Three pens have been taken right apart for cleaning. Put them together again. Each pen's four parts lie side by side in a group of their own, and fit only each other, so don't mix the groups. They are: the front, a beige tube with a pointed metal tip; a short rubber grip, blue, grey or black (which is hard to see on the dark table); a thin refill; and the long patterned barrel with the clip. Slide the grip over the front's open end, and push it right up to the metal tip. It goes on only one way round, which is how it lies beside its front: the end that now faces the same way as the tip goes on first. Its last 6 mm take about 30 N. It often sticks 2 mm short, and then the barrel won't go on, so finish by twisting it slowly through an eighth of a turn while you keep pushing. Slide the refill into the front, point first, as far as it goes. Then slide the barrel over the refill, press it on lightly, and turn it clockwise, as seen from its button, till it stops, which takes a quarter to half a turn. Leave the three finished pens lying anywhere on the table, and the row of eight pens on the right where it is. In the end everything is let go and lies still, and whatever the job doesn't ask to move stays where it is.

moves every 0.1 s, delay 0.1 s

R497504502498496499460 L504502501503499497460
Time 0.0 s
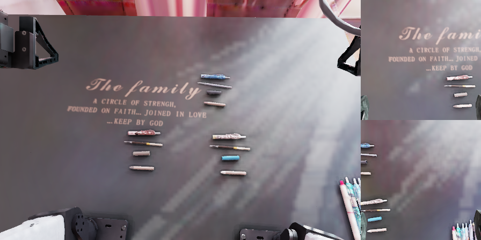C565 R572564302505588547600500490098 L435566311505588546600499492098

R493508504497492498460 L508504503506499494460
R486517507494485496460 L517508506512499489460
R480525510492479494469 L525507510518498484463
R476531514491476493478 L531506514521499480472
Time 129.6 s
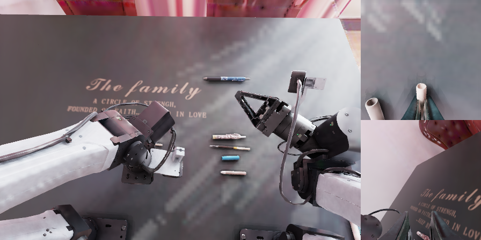C565 R529596309425501566544575549021 L474640278500600500495500400007

L498501499499500501494
L498501499499500501494
L498494499
L499487500
L501481502501497499494
L503476504503494497494
L506473508507488494494
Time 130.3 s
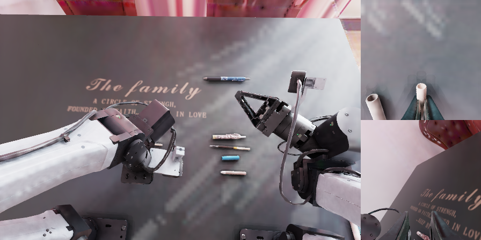C565 R529596309425501566544575549021 L474638278499600500496500400007

L507473510509483492494
L509475512510479490494
L511476514510477489494
L513477516510476488494
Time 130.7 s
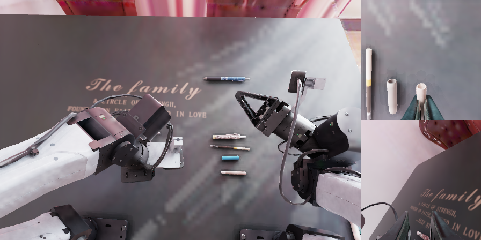C565 R529596309425501566544575549021 L476632280506599508511507401007

L513478518510476487494
L515478521511476485494
L517477523511476484494
L517478524511476483494
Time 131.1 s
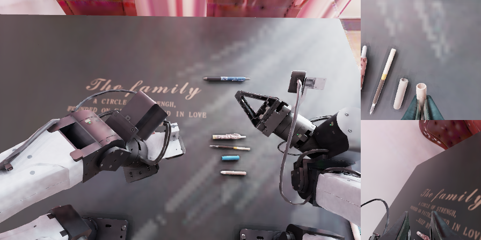C565 R529596309425501566544575549021 L479628283514598517534511407007

L517479524510476482494
L517479524510476481494
L517480523509476481494
L516481523508477480494
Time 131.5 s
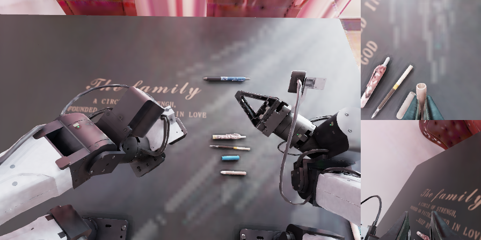C565 R529596309425501566544575549021 L483623288524593528555510417007

L517480523508477479494
L518479524508478478494
L518478525508478477494
L519477525508479476494
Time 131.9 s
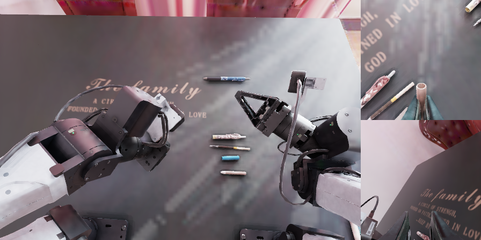C565 R529596309425501566544575549021 L487620292532587537573502431007

L519476525507479476494
L520475526507480475494
L520473526507480474494
L520474525506481473494
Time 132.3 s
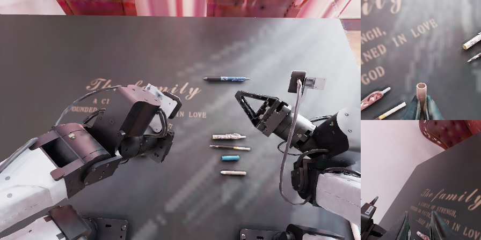C565 R529596309425501566544575549021 L491617297540580546584489447007

L520474524506482472494
L521473525506483472494
L521472525505483471494
L521472525505484471494
